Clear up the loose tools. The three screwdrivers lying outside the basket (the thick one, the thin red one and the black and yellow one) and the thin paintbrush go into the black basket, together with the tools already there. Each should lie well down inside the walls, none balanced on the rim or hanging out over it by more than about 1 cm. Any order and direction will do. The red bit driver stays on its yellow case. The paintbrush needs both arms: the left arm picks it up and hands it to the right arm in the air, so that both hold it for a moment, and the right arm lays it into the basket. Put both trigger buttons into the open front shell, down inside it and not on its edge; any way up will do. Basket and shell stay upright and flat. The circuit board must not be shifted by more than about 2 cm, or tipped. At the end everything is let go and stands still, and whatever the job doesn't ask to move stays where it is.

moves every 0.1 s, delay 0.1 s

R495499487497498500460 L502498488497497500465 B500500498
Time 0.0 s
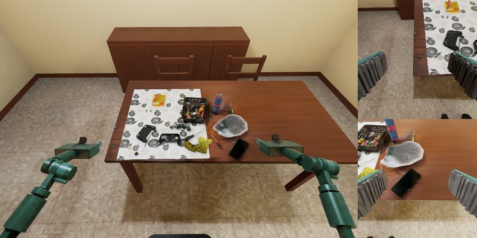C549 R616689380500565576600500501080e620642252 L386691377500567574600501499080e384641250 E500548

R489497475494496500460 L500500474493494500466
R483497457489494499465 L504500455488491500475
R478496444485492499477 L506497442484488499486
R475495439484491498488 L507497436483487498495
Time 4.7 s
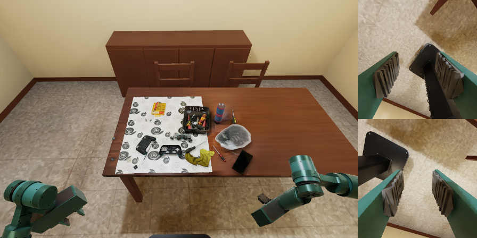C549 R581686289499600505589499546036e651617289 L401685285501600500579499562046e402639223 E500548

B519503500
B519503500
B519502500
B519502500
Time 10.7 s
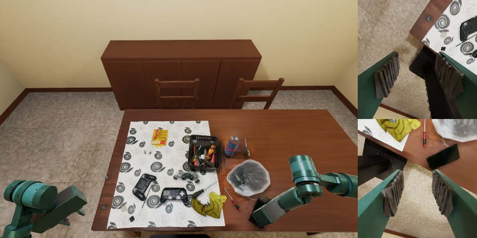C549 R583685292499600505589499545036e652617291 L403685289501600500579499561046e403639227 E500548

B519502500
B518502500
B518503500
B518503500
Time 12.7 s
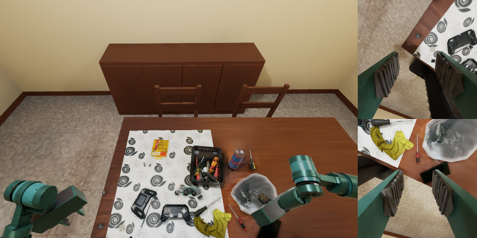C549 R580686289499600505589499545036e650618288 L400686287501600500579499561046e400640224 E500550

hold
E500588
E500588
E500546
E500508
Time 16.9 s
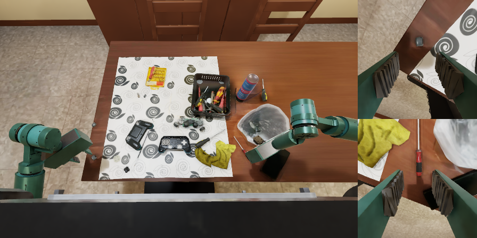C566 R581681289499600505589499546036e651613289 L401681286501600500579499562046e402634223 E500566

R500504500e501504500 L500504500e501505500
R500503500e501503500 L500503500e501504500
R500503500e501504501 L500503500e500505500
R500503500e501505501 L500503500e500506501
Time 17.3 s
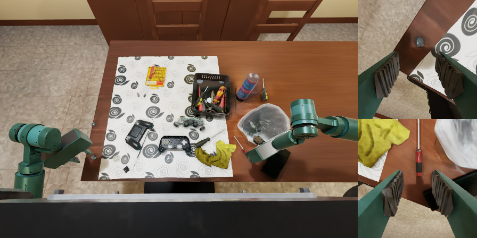C566 R581681289499600505589499546036e651613289 L401681286501600500579499562046e402634223 E500566

R500503500e501504500 L500503500e500505500
R500503500e501503500 L500503500e500504500
R500503500e501504501 L500503500e500505500
R500503500e501505501 L500503500e500506501
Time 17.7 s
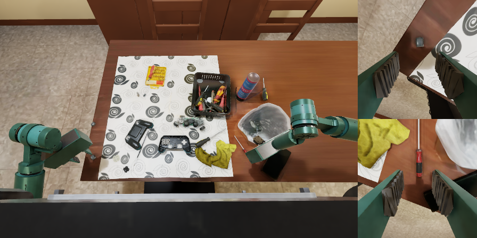C567 R583682286499600505589499545036e653613286 L403682283501600500579499561046e404635221 E500566

R500504500e501504500 L501504500e500505500
Re501502500 Le500503500
Re501502501 Le500503501
Re501502501 Le500504501
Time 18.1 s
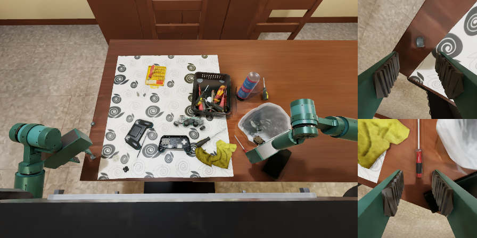C567 R583682286499600505589499545036e653613285 L403682283501600500579499561046e404635221 E500566

Re501502501 Le501504501
Re501502501 Le501504501
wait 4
R499512506503499502490 L498513505500497500490
R499524512505498503490 L497526510501494500490
R501530508503498502495 L498531508500495500495
R500530504 L499531504e480500495
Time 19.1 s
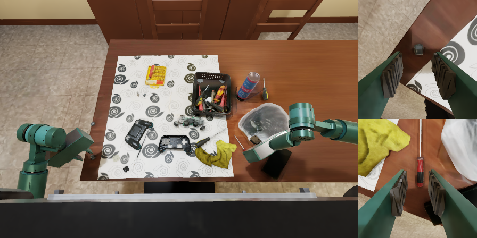C567 R582688289495599509588500547027e655614283 L402689286500600501576499565037e403635220 E500566

R500524501 L500524501e476500495
R500517500 L498517499
R500511499e499499504 L500511500
R501507499e499497506 L500508500
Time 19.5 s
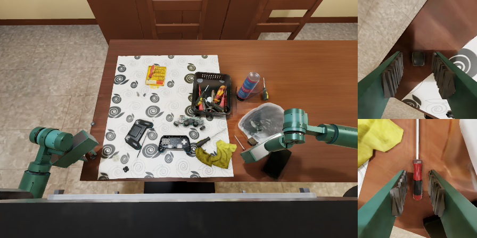C567 R583697290495599509588500547027e656615281 L402697287500600501575499566037e397635219 E500566

R500505501 L500506500e485500499
R500505501 L500505500e483500499
R500503500501500500473 L498503499500500500475
R500501499501500500473 L500501500500499500475
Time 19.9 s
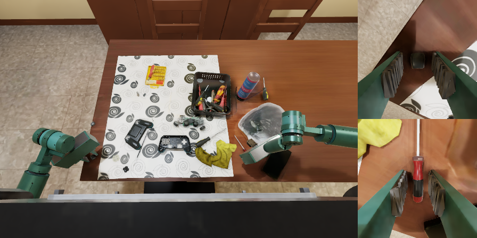C567 R583699290495599509588500547022e655614282 L402700287501600500575499566033e394635219 E500566

R500501500500500500482 L500501500500500500484
R500501500500500500486 L500501500500500500494
R500500500500500500486 L500501500500500500494
R500500500500500500486 L500500500500500500494
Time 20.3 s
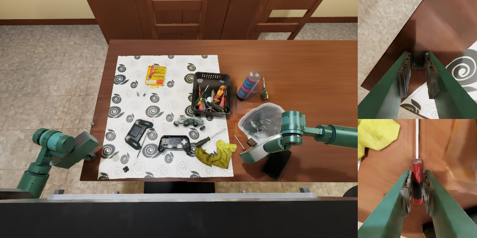C567 R583699290495599510588499547014e655614282 L402700287501600500574499567018e394635219 E500566

R500493500 L500492500500500500504
R500486500 L500485500
R500476499 L500475500
R500469500e500489518 L500467500e495503510
R500472501e499488519 L500470501e494503511
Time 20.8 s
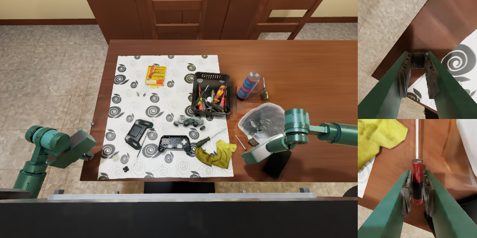C567 R582692289495599509588500547014e655613284 L402692286501600500574500567018e394635220 E500566

R500476502 L499476501
R500487501 L501488500
R500497501 L501497501
hold
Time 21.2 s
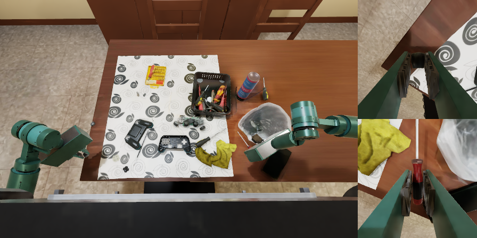C567 R582684289495599510588500548014e655609289 L402684286501600500575499567018e393636224 E500566

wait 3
R494492511499503500490 L513501502500503500500
R489484523499507499490 L526501505500505500500
R480485541500510500490 L544501509500509500500
R474489551499512500490 L558501512500513500500
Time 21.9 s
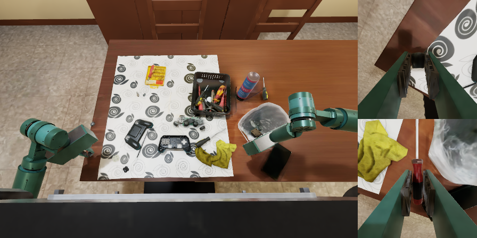C567 R580680296497600509591499542014e651609293 L410684288500600500578500562018e396636227 E500566

R472494556499513500490 L565501513501514500500e523502526
R472497556498512500490 L566500513501514500500e522501529
R472499556498512500490 L565500513500515500500
R471499556499512500490 L566500514500514500500
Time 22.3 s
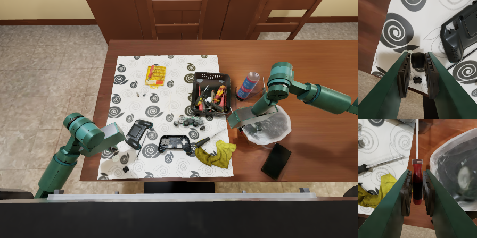C567 R569678319499600507597499524014e637609302 L436684293499600500589500545018e407637237 E500566

R471499555499512500490 L567500514500514499500
R471499555499513500490 L566500514500514499500e525493539
R471499556499513500490 L566500514501514500500e524490542
R471499556498512501490 L565501514501515500500
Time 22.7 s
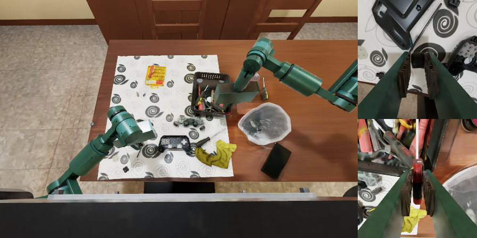C567 R558678343501600505600499505014e619606309 L464685298500600500597500526018e421633251 E500566

R472500552498512501490 L566500514500514499500
R473502549499512501490e442476512 L566499514500514500500
R481515532500507500490e455485504 L557505512501513500500e526475543
R489527514 L548510511501511500500
